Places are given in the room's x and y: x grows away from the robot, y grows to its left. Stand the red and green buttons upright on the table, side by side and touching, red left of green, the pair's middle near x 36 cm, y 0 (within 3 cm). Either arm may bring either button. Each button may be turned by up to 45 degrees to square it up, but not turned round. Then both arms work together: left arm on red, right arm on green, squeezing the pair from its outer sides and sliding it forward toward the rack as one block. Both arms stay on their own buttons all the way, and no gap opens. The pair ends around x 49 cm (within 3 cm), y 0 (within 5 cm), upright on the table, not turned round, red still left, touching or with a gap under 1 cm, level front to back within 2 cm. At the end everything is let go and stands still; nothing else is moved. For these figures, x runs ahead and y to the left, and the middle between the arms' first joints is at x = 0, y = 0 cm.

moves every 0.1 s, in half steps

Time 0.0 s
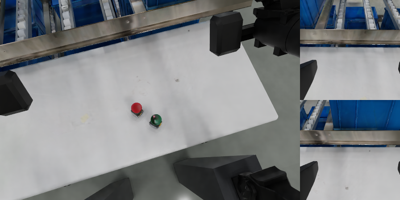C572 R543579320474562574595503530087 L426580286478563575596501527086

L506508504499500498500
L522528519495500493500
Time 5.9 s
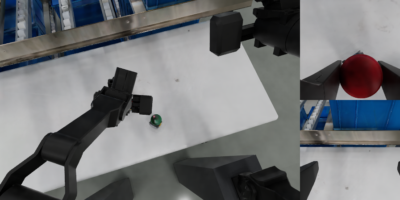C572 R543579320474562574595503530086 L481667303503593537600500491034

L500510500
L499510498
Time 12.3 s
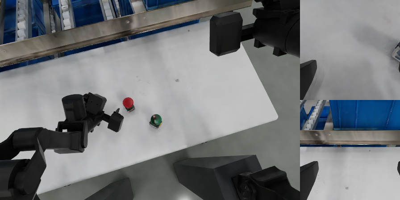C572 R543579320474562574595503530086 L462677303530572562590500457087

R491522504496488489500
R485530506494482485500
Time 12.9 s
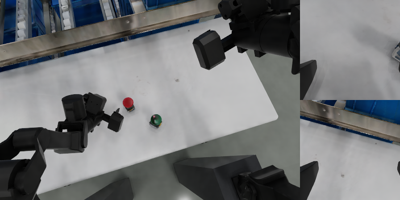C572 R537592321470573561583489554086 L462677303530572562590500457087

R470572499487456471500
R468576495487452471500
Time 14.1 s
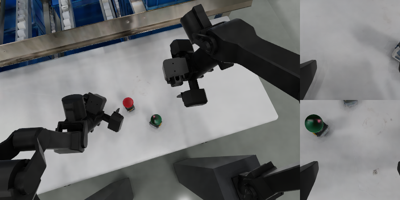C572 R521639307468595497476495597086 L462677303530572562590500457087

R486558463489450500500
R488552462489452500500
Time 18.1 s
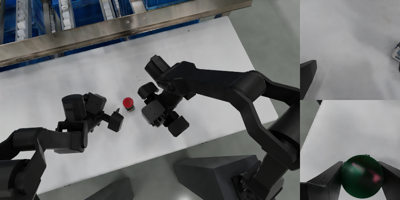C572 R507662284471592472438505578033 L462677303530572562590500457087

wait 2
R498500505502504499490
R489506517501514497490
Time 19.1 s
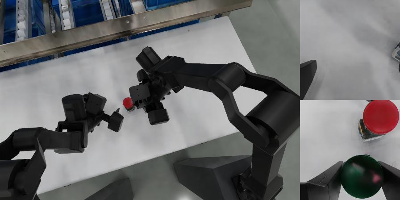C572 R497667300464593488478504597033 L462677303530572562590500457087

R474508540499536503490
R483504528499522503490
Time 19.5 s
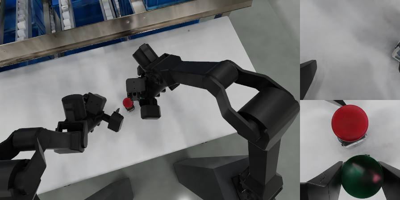C572 R494668304462592493491504600033 L462677303530572562590500457087

hold
hold
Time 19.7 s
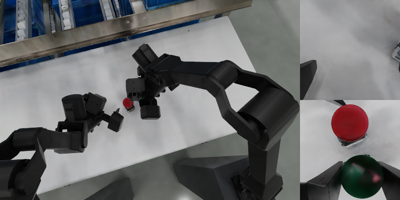C572 R494668304463592493492504600033 L462677303530572562590500457087

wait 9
R498502501
R496506500
R497506499
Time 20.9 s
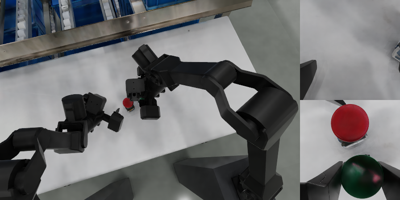C572 R494668304463592493492504600033 L462677303530572562590500457087

R496504500
R493504498
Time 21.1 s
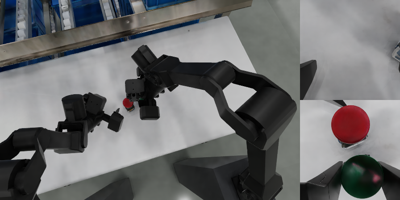C572 R493669304463592493492504600033 L462677303530572562590500457087

R492506496
R495504498
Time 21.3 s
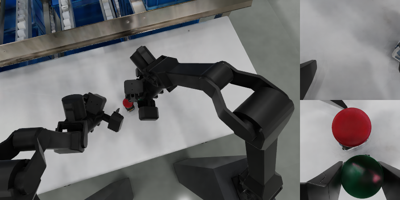C572 R492669303463592493492504600033 L462677303530572562590500457087

R495504498501498502490
R493502498
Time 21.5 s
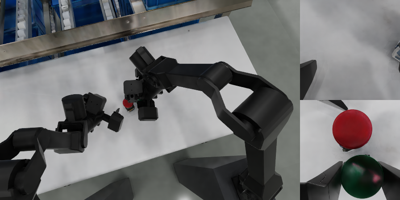C572 R492670303462592493491504600033 L462677303530572562590500457087

R495506498
R495504498
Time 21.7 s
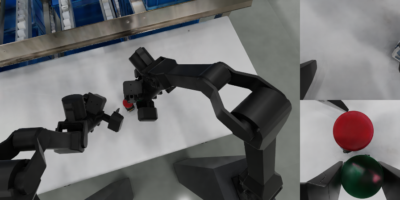C572 R491670303462592493491504599033 L462677303530572562590500457087

R499504498
R500506500
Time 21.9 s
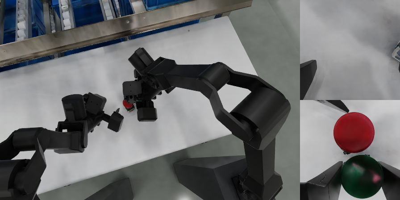C572 R491670303462592493491504599033 L462677303530572562590500457087

R500508500
R500508500
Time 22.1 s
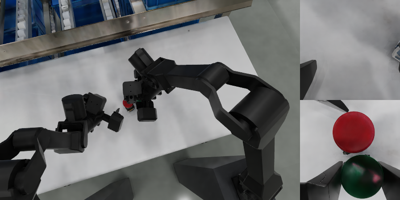C572 R491671303462592493491504599033 L462677303530572562590500457087

R500500500
hold
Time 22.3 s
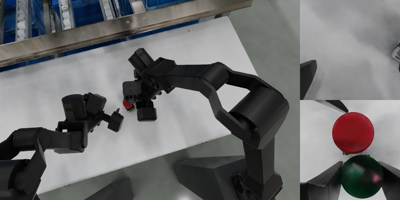C572 R491671303462592493491504599033 L462677303530572562590500457087

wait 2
R501502502500500500540
R500502500500500500540
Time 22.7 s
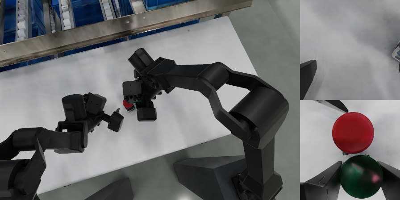C572 R491671303462592493491504599034 L462677303530572562590500457087

R500502500500500500540
R502502499500500500530
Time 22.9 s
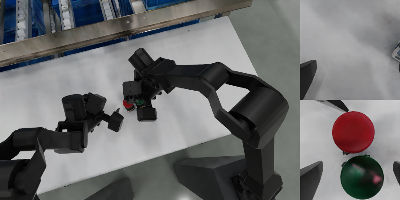C572 R491671303462592493491504599078 L462677303530572562590500457087

R502500499500500500510
R502500499500500500506
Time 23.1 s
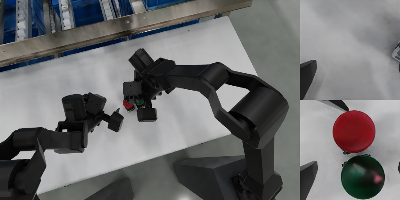C572 R491671303462592493491504599087 L462677303530572562590500457087

hold
hold
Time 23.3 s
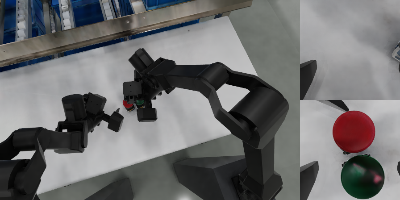C572 R491671303462592493491504599086 L462677303530572562590500457087

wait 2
R506492500
R515482501
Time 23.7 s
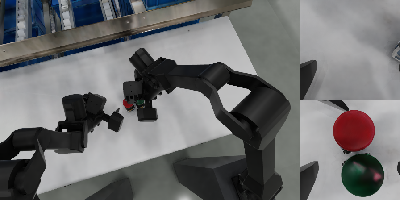C572 R492670303462592493491504600086 L462677303530572562590500457087

R539458507
R556440507
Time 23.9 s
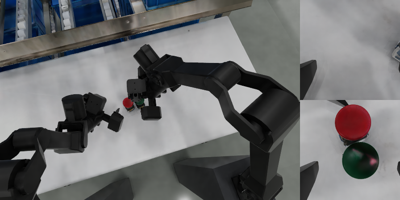C572 R496665304462592493491504600086 L462677303530572562590500457087

R564430510
R563430508
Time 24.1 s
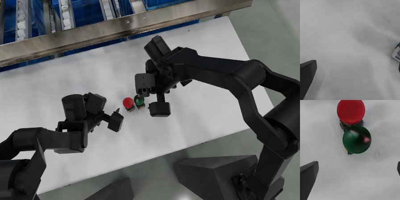C572 R502658305461592493491504600086 L462677303530572562590500457087

R537458503
R513486501
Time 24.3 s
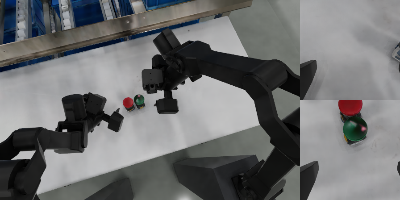C572 R506654305461592493491504600086 L462677303530572562590500457087

hold
hold
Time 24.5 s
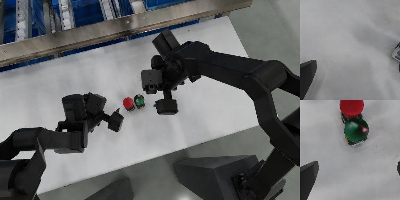C572 R505655305461592493491504599086 L462677303530572562590500457087

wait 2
R499502503
R498512507501504502500
R496520512501510504500
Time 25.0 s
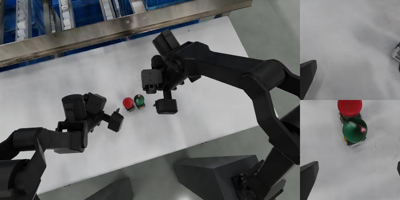C572 R505656306460592494492503600086 L462677303530572562590500457087

R495530515502516506500
R495536521505520509500
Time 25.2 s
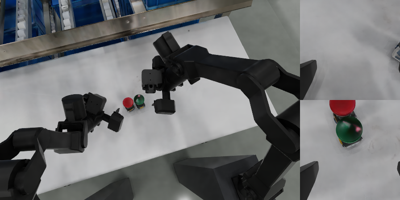C572 R505658307459591496496503600086 L462677303530572562590500457087

R496542523506524511500
R498546524504526511500
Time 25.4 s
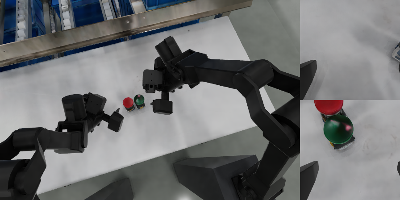C572 R504663310455589503507500600086 L462677303530572562590500457087

R498546522505528513500
R502544523506528515500
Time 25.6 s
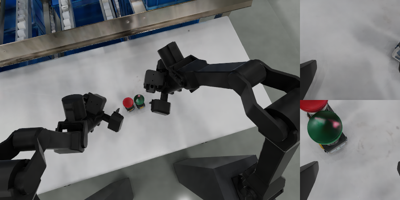C572 R504667311453588507514499599086 L462677303530572562590500457087

R503542518504528516500
R504538516504528518500
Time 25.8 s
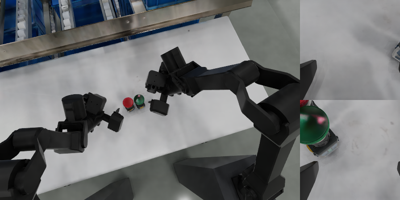C572 R505672313448584516527498596086 L462677303530572562590500457087

R505532513504528518500
R507526508503526518500
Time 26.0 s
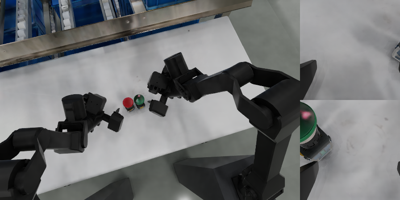C572 R505675314445581522536499593086 L462677303530572562590500457087

R510520505502524516500
R510516503502522516500
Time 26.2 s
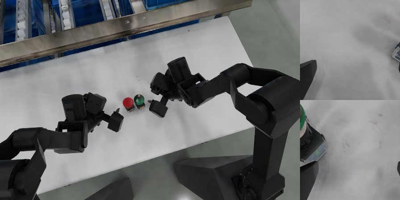C572 R506677315443577527544500590086 L462677303530572562590500457087

R510510503501518515500
R509508501500516513500
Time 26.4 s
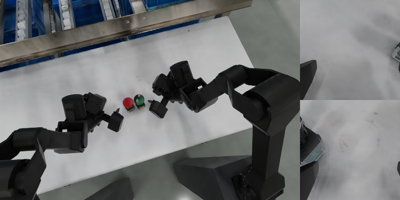C572 R507678315441574531549502587086 L462677303530572562590500457087

R506506500501512508500
R504504499502506506500
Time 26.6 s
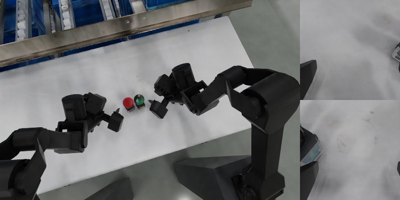C572 R507679315440572534552503585086 L462677303530572562590500457087

hold
hold
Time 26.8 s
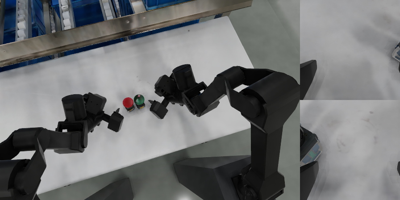C572 R507679315440572535553503585086 L462677303530572562590500457087

hold
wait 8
R496502500 L503502501
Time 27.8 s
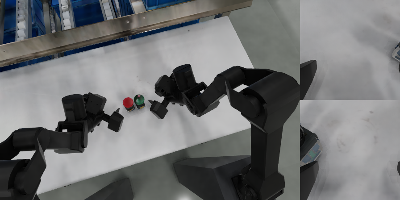C572 R507679315440572535553503585086 L463677303530572562590500457087

R494504500 L505504502
R492504501 L506506504
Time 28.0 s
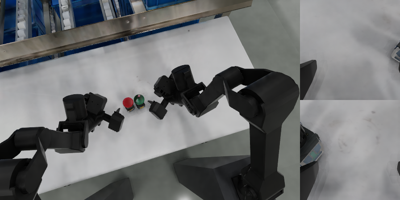C572 R507679315440572534552503585086 L463678304530572562590500457087

R494506500 L506508504
R494506500 L506506504
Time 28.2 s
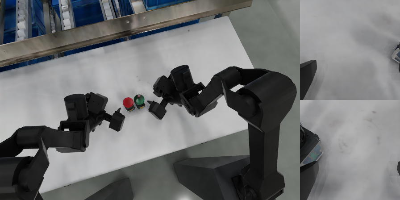C572 R506680315440572534552503585086 L464678304530572562590500457087

R494504500 L506504504
R494502500 L507506502
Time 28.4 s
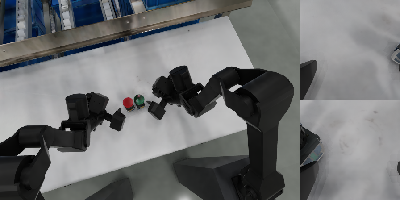C572 R505680315440572534552503585086 L464679304530572562590500457087

R493504498 L507506502
R491504499 L508504504
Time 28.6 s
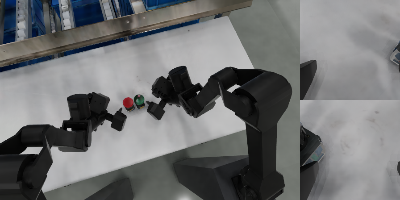C572 R505681315440572534552503585086 L465679305530572562590500457087

R491502499 L508504504
R494502500 L505504502
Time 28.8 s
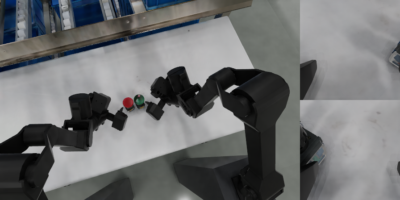C572 R504681314440572534552503585086 L466679305530572562590500457087

R496502500 L505502502
R493500498 L508500504
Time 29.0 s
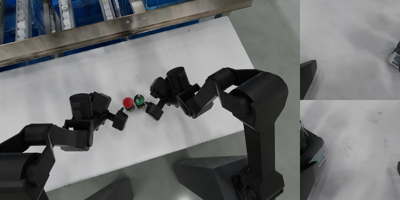C572 R504681314440572534552503585086 L466680305530572562590500457087

R493500498 L508500504
R493500498 L507502502
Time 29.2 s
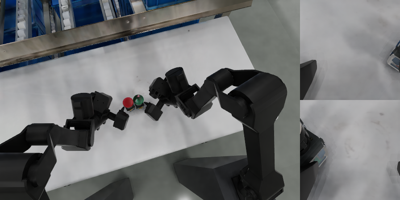C572 R503681314440572534552503585086 L467680305530572562590500457087

R493498498 L507502502
R491500499 L507502502
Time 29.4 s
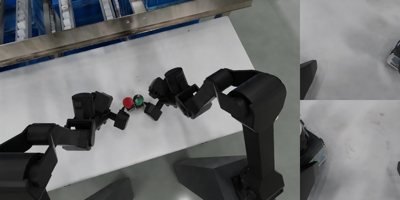C572 R502681314440572535553503585086 L467680306529572563590500457086

R491500499 L507500502
R500500500 L500500500
